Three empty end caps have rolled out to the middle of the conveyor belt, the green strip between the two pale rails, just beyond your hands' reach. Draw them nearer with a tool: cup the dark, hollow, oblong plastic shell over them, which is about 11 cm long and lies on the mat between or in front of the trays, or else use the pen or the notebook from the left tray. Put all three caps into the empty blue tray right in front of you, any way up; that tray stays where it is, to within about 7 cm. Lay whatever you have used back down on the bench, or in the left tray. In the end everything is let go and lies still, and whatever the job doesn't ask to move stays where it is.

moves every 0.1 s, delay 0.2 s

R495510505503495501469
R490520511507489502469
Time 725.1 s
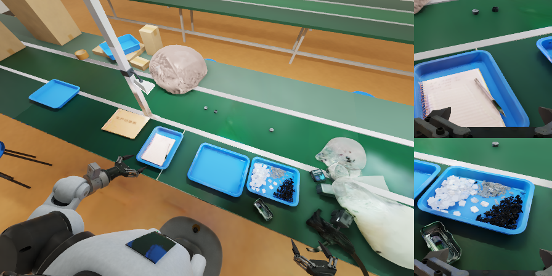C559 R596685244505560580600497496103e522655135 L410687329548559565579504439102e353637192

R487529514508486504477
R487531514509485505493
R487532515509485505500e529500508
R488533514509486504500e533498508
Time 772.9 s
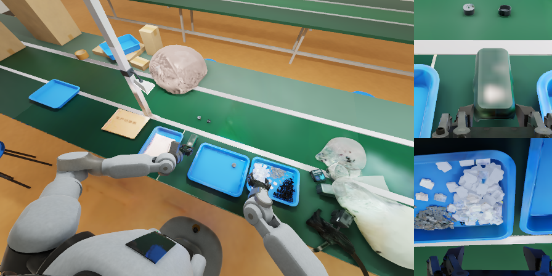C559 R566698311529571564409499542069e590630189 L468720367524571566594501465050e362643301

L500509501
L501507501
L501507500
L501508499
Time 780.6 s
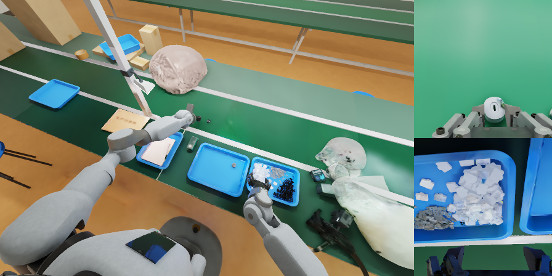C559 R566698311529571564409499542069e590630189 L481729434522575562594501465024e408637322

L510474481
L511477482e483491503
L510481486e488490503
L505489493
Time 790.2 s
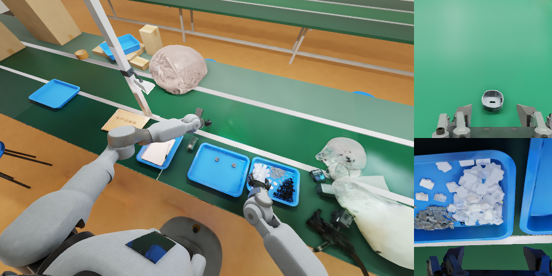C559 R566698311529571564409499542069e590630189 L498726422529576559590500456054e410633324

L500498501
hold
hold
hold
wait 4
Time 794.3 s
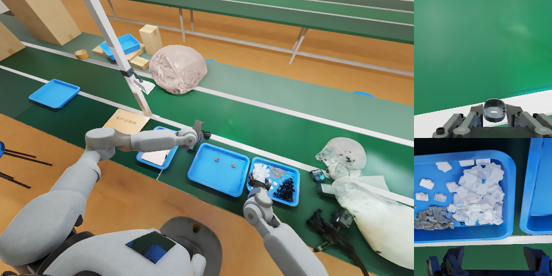C559 R566698311529571564409499542069e590630189 L501716388535575555584501446027e389632322

L500502459499505500490
L500502471499503500490
L502501471500504500490
L500502467500504500490
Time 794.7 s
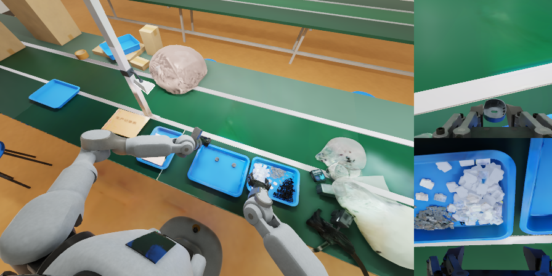C559 R566698311529571564409499542069e590630189 L500715376538575554581501442027e385632320

L500503459499505500490
L501502472500503500490e493508493
L500509478500502500490e496512492
L500514479
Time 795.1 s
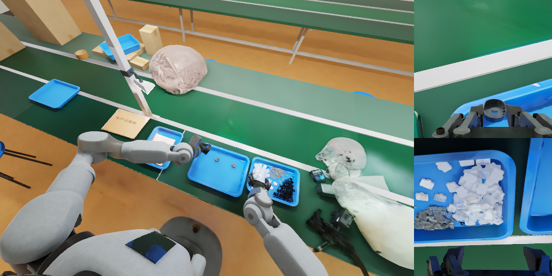C559 R566698311529571564409499542069e590630189 L501716364540575552578501438027e382633319

L501515479499502500490
L502513482
L501508489
L501508491
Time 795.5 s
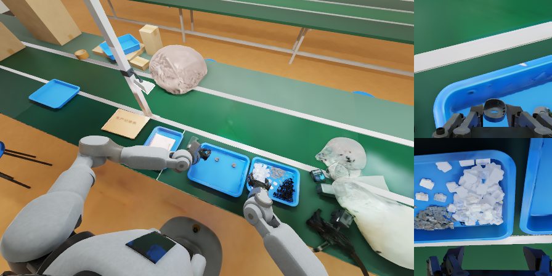C559 R566698311529571564409499542069e590630189 L500720357541575551577501436027e381637317

L501509494
L500511493
L500510496
L500508497
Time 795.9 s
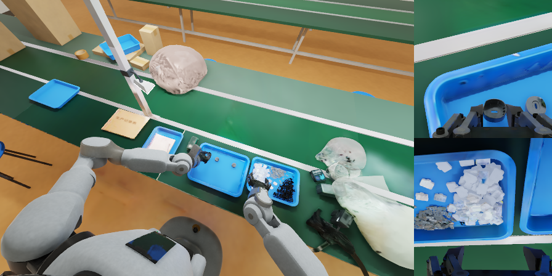C559 R566698311529571564409499542069e590630189 L501723354542575551577501436027e381638316

L501508496
L500508496
L500508495
L500507496
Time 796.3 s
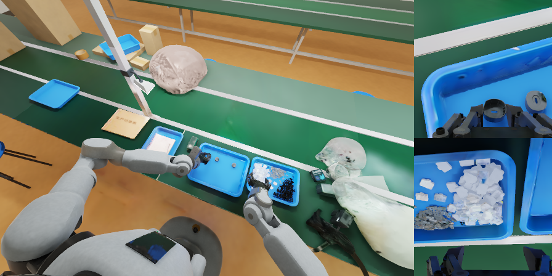C559 R566698311529571564409499542069e590630189 L501725353542575551577501436027e382639315

L501504498500501500516e499505496
L501503499500501500516e499505497
L501502499500500500514
L501501499500500500505
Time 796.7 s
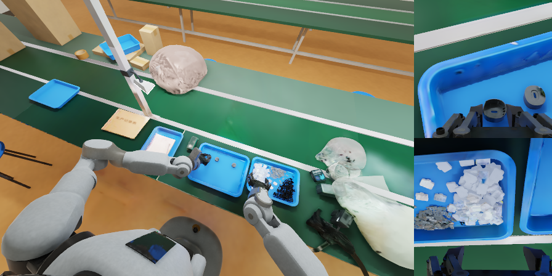C559 R566698311529571564409499542069e590630189 L501727352542575551576501436033e381640315

hold
hold
hold
hold
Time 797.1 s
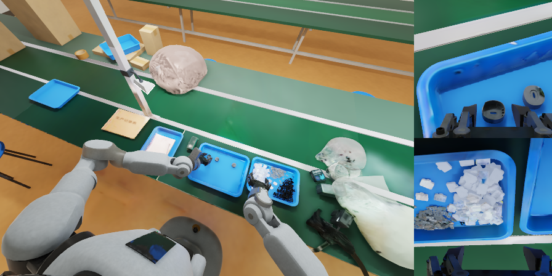C559 R566698311529571564409499542069e590630189 L501727352542575551576501435043e381641314

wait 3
L494489494
L488478487
L482465478500500499528
L481456471500501499528
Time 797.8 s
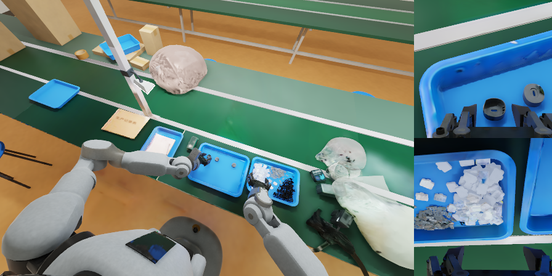C559 R566698311529571564409499542069e590630189 L499725351541576551577501436043e379640314

L480453468500501499519
L481453468500501499505e472491489
L484463474e477494489
L488472478
